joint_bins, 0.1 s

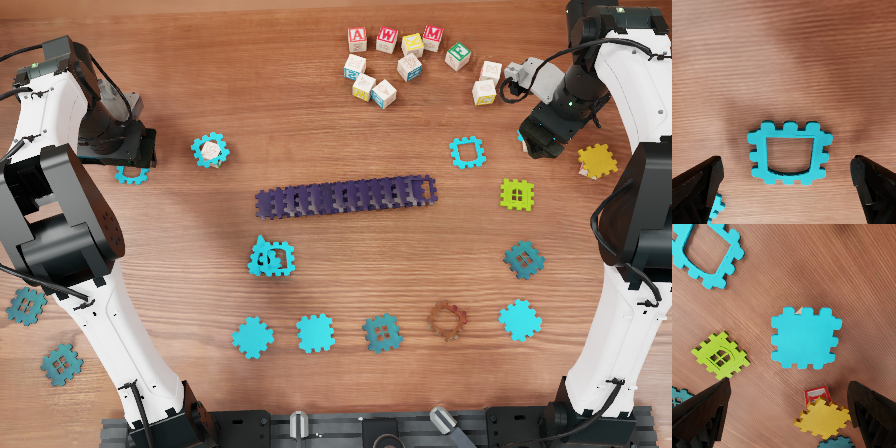R joints -4 129 108 -69 -1 -49, 435 -282 83, 0 0 -100, 71 -71 -1, 81. L joints 18 138 109 -61 -1 25, 434 399 24, 0 1 -100, -10 -99 -1, 79. Camera 34 33 887, 31 2 -95, -2 -100 -3

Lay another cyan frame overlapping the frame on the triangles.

128 128 128 128 128 128 213 128 128 128 128 128 128 213
